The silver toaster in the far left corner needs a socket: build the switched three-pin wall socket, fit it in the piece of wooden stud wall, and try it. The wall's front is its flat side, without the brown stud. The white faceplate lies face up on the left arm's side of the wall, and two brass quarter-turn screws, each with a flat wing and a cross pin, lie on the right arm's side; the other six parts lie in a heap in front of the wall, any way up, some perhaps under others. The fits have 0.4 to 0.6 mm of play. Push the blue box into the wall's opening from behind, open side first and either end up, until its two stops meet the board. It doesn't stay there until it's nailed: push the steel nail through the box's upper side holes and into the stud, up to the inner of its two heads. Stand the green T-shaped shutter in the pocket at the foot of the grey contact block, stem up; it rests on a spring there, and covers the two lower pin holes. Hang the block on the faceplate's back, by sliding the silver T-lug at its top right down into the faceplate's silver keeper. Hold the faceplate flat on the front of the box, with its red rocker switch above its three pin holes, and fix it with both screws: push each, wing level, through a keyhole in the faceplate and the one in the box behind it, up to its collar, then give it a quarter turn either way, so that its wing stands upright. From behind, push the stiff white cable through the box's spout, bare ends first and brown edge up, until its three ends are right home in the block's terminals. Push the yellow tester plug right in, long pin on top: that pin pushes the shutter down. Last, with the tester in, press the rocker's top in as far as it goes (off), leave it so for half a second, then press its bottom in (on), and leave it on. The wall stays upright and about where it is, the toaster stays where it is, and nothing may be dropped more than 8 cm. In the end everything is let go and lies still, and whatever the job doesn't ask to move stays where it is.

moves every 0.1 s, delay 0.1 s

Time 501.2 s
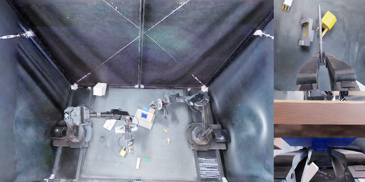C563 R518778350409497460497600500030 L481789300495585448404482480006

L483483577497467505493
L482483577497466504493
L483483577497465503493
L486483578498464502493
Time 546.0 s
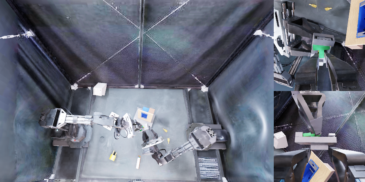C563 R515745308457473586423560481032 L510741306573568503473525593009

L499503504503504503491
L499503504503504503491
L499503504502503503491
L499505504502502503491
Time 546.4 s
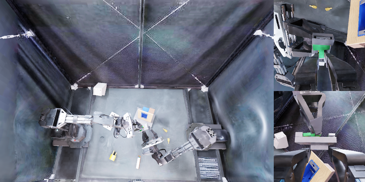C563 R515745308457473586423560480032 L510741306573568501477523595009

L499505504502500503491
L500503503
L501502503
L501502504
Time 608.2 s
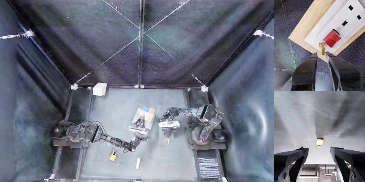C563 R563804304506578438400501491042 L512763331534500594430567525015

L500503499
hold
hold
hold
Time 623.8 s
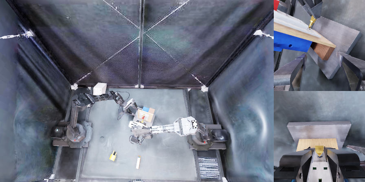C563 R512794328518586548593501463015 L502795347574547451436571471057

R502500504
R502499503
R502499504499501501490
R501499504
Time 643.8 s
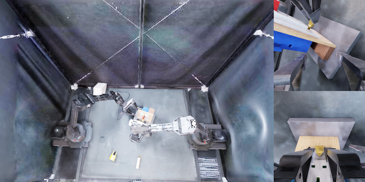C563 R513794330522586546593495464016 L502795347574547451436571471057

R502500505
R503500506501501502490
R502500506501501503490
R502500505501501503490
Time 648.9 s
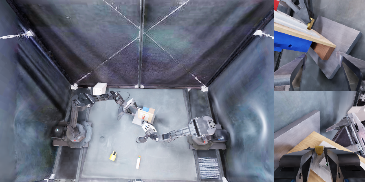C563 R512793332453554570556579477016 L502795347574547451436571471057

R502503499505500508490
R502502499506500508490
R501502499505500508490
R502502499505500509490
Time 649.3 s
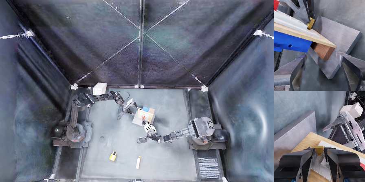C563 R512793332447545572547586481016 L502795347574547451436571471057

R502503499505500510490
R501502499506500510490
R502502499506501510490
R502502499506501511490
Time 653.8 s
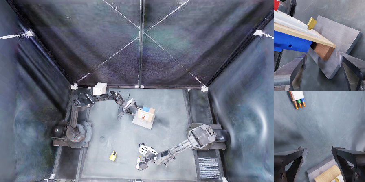C563 R511799287462580545578555469047 L502794347574547451436571471057

R483495437464484481500
R484497437463483480500
R485501441466484483500
R486505447469485488500
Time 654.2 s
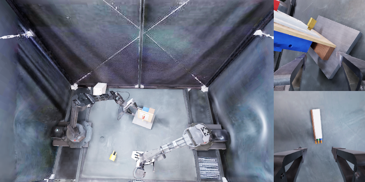C563 R507799264487599498596512475048 L502794347574547451436571471057

R489509462480491495500
R492511476490496499500
R493505486496499502500
R493498490498499503500
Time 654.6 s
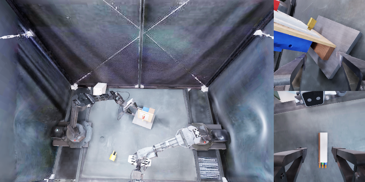C563 R506804254498597477598497482048 L502794347574547451436571471057

R493494492498499503500
R494493492498498503500
R494493492498498503500
R494493492499499503500
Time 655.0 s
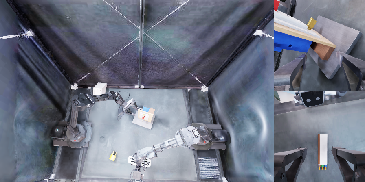C563 R506805254498597476598498482048 L502794347574547451436571471057

R495494494
R497496495
R500498495
R500498497
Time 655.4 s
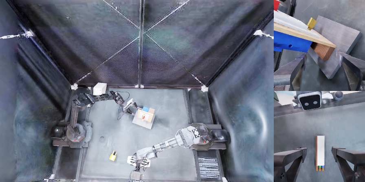C563 R504804253496597475598500483048 L502794347574547451436571471057

hold
hold
hold
hold
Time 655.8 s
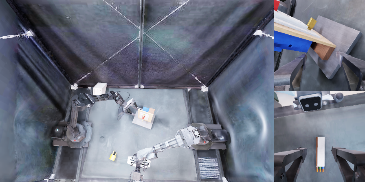C563 R504804252496597475598500483048 L502794347574547451436571471057

R500505499
R500509497
R501516495
R502522494
R502522495
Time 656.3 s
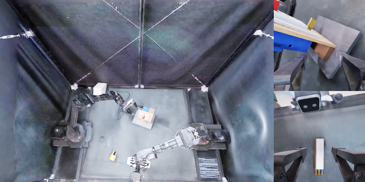C563 R503806251494597475598501483048 L502794347574547451436571471057

R503520497
R504515498
R504512499
R505509500
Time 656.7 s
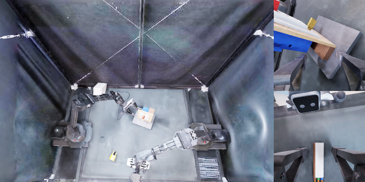C563 R503810250494597475598502483048 L502794347574547451436571471057

R504508500
R505506501
R505506501
R505505501
R505505501
R504505500
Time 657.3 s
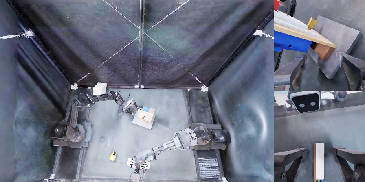C563 R503811250495597475598501482048 L502794347574547451436571471057

R503504500
R502503500
hold
hold
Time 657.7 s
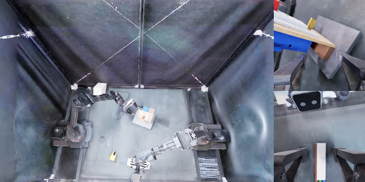C563 R504812250495597475598500482048 L502794347574547451436571471057

R502502500
hold
R501501500500499499460
R501501500500499499460
R499500501500499500466
R499501501500500500479
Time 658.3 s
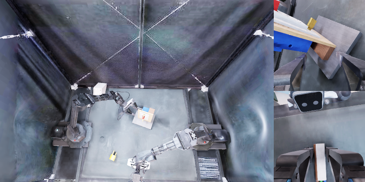C563 R504812249496597475599499483022 L502794347574547451436571471057

R499501501500500500479
R499501501500500500479
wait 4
R499498501 L500499503497499502500
R499495501 L500498505495498504500
R500483501 L501495511488495510500
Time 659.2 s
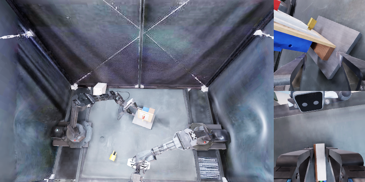C563 R504812249496597475599499483022 L502794347573547451435570469057

R499471500 L501493518483492515500
R495449512498512504490 L502490525478489520500
R491429523496523509490 L503489528475487523500
R493424543494536514490 L506488526474487525500
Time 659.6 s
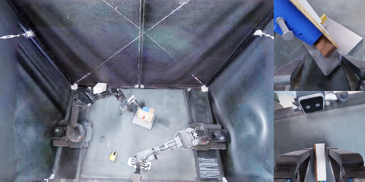C563 R505804251496597475597498477022 L503791352569549447428545447057

R496431559492546516490 L508487523475487525500
R499437566489550518490 L509488517478488523500
R503440566487549519490 L510488513481489521500
R506443567484547521490 L508492508486492515500
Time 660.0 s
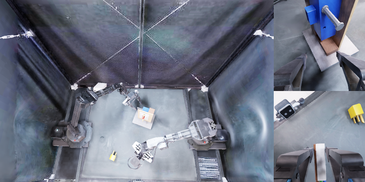C563 R504783269466591476570507429022 L506787358563552442432501427057

R507444568483546522490 L506494506491495510500
R507445570481545524490 L504496503497498504500
R507446570480544525490 L503498502
R508447571479542527490 L503498502
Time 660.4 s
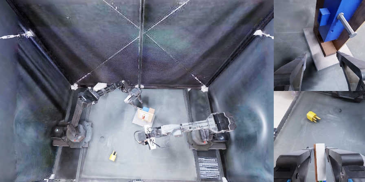C563 R506764292434574487518499402022 L507785360560552440438484424057

R509448571478540527490 L502498502
R511451571476538528490 L502499501
R513454570476537528490 L502500501
R514462567476533527490 L502499501
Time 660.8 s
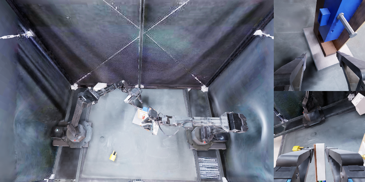C563 R508747316413549507475468409022 L508785360560553440438484423057

R514468564478529526490 L502499501
R514477557481524524490
R515483552483521523490
R514489547487516521490
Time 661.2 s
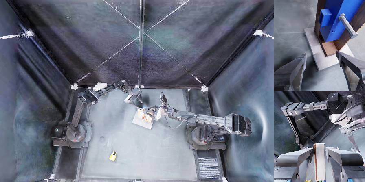C563 R512737337408527529461434436021 L508785361561553440438485423057

R514493544489514519490
R513500542491513517490
R513507540490512516490
R513513538490510516490
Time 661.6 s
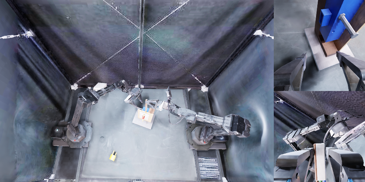C563 R517735351410512542469416456021 L508785361561553440438485423057

R513516537491509515490
R512521534493507512490
R510525531493506510490
R510529529493505508490
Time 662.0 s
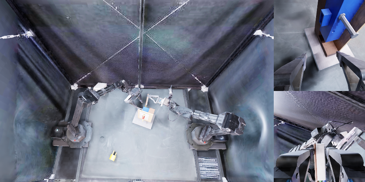C563 R520740362413503550479407469021 L508785361561553440438485423057

R509531526494504507490
R510534524494503506490
R511536523493503506490
R513543522492503506490
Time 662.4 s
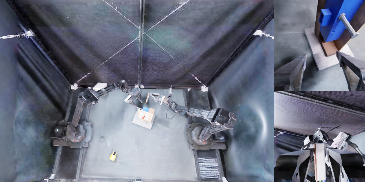C563 R523752372416499555488403481021 L508785361561553440438485423057

R514550522491502506490
R518558518489501506490
R522562515488501507490
R514544500492501505490
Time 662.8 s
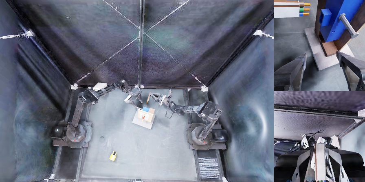C563 R527770379418501557495400494021 L508785361561553441438485423057

R505525486495501503490
R498509481
R496504482
R499501491
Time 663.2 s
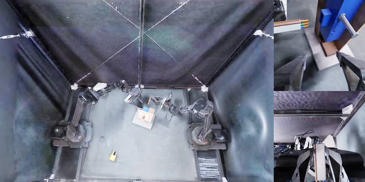C563 R529779377418501558499400501021 L508785361561553441438485423057

R502501496
R502500497
R502500497
R502501497
R501500497
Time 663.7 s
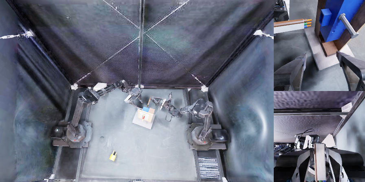C563 R529779376419501558499400501021 L508785361561553441438485423057

R501500497
R500500498
hold
hold
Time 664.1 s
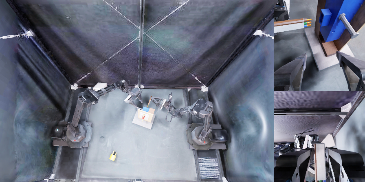C563 R529779375418501558499400501021 L508785361561553440438485423057

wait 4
R499499498
R499498497499500502490
R497498494499500503490
R497496493498500505490
R497498492498500504490
R498500493
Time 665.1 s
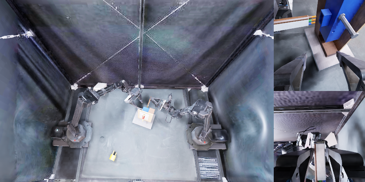C563 R528778373418498557503400501021 L508785361561553440438485423057

R499502496
R500502497
R500502498
hold
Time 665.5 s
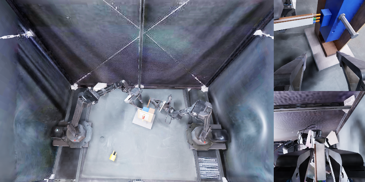C563 R527778371418498557504400502021 L508785361561553440438485423057

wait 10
R500499502
R501499503
R502500505
R502501507501501499490
R503501506
